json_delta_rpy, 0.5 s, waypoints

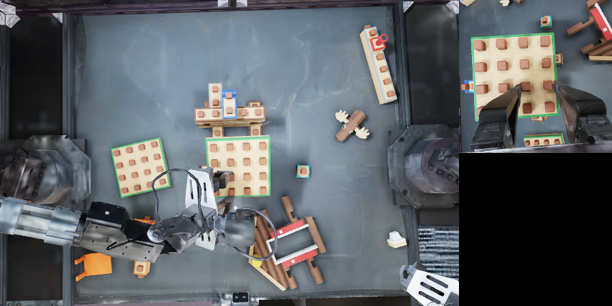R -218 -344 189, -1 0 -100, -51 -86 1, 57. L -31 22 179, 32 -54 -77, -93 -1 -38, 45. Camera -8 15 856, 7 1 -100, -3 -100 -1

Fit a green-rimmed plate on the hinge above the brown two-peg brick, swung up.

{"right": {"position": {"x": -0.2, "y": -0.1, "z": -0.1}, "rotation": {"roll": 0.1, "pitch": 0.1, "yaw": 0.2}, "grip": 0.89}, "left": {"position": {"x": -13.7, "y": 0.7, "z": 1.3}, "rotation": {"roll": -0.2, "pitch": -17.7, "yaw": 0.0}, "grip": 0.00}}
